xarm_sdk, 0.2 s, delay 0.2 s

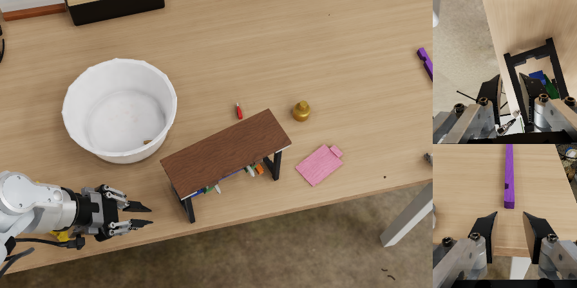R 500 -566 33, 87 2 -50, 3 -100 0, 27. L 519 124 88, 3 -66 -75, 99 -6 10, 22. Camera 181 80 1010, 44 -11 -89, -24 -97 0
right.set_servo_cartesian([500.5, -565.7, 33.5, -179.8, -60.0, 1.4])
right.set_gripper_position(229)
left.set_servo_cartesian([518.9, 124.1, 88.0, 172.4, 40.7, 81.3])
left.set_gripper_position(183)

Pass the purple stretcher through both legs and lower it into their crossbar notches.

right.set_servo_cartesian([522.5, -564.8, 22.6, -179.7, -60.3, 1.2])
left.set_servo_cartesian([518.7, 123.8, 87.9, 172.3, 40.8, 81.3])
